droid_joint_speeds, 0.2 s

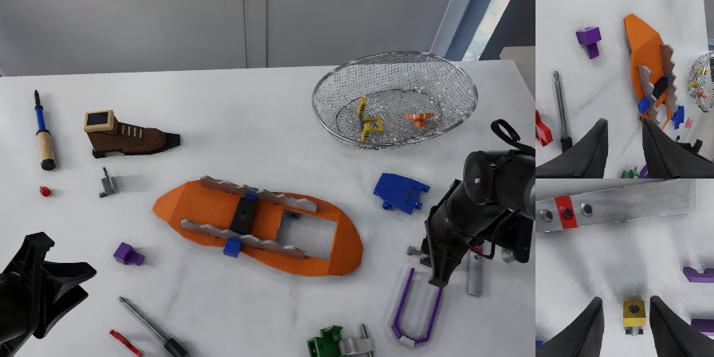R joints 5 115 -65 3 43 116, 361 -269 20, 4 3 -100, -91 42 -2, 35. L joints 5 71 -26 -72 37 11, 276 209 150, 56 -48 -67, 51 -43 74, 27. Camera 83 -6 643, 56 -2 -83, -3 -100 0

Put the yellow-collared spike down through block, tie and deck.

[0.00, 0.06, 0.01, 0.00, -0.06, -0.01, 0.66, 0.00, 0.00, 0.00, 0.00, 0.00, 0.00, 0.74]
